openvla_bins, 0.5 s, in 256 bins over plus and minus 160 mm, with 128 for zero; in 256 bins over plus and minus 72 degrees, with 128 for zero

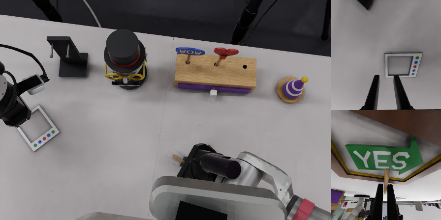R 54 143 902, -40 -1 91, -50 84 -21, 6. L -397 2 903, -1 25 97, 63 75 -19, 28. Camera 934, 0 -24 -97

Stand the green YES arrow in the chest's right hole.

129 123 111 129 128 128 0 137 131 124 132 132 126 84
